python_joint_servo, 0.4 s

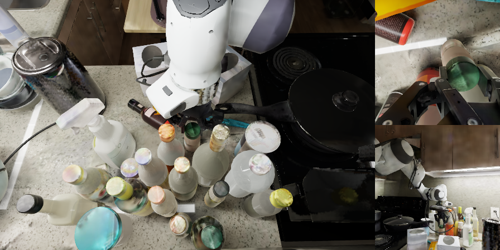R joints 21 40 -30 -90 24 128 -7, 711 -42 112, 5 0 -100, 14 99 0, 44. Camera 936 -54 592, -45 0 -90, 0 100 0
arm.servo_j([0.362, 0.697, -0.520, -1.569, 0.412, 2.225, -0.124])
arm.gripper.move(0.044)

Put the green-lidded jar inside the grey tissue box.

arm.servo_j([0.420, 0.428, -0.561, -1.768, 0.290, 2.206, -0.249])
arm.gripper.move(0.004)
